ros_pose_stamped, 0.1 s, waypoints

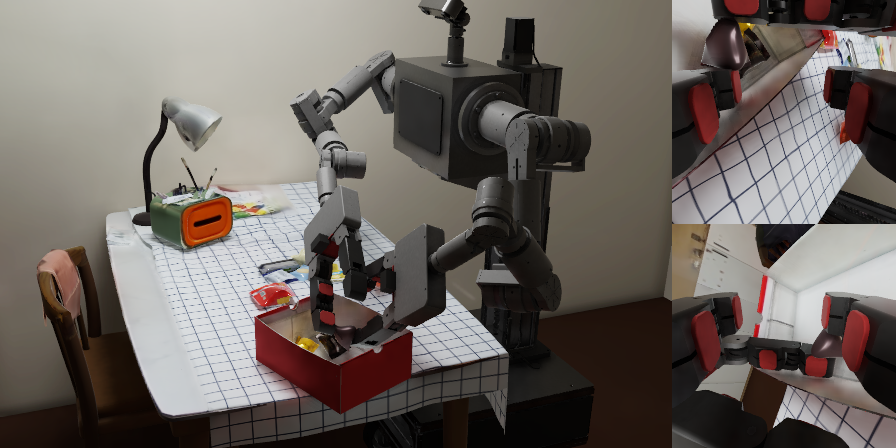R 439 372 131, 23 86 -46, 33 -51 -79, 106. L 368 306 85, 25 -73 -64, -34 -68 65, 106. Camera 943 1740 851, -32 -88 -34, -94 34 0
right_pose: {position: {x: 0.4387, y: 0.3717, z: 0.1310}, orientation: {x: -0.849, y: -0.089, z: -0.188, w: 0.485}}
right_gripper: {position: 0.1060}
left_pose: {position: {x: 0.3677, y: 0.3063, z: 0.0846}, orientation: {x: 0.898, y: -0.111, z: 0.186, w: 0.382}}
left_gripper: {position: 0.1060}

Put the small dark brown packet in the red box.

right_pose: {position: {x: 0.4433, y: 0.3718, z: 0.1339}, orientation: {x: -0.849, y: -0.089, z: -0.188, w: 0.486}}
left_pose: {position: {x: 0.3674, y: 0.3069, z: 0.0842}, orientation: {x: 0.898, y: -0.111, z: 0.186, w: 0.383}}
